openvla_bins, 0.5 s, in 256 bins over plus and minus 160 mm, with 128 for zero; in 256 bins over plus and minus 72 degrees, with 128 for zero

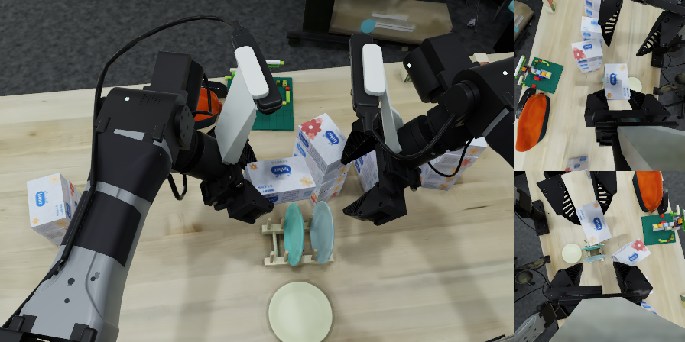R 138 16 627, -58 42 70, 8 -83 56, 85. L 9 19 620, 62 28 73, 27 80 -54, 56. Camera 768, 0 -49 -87

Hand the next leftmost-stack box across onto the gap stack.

127 127 128 128 126 125 230 130 128 128 127 130 131 116
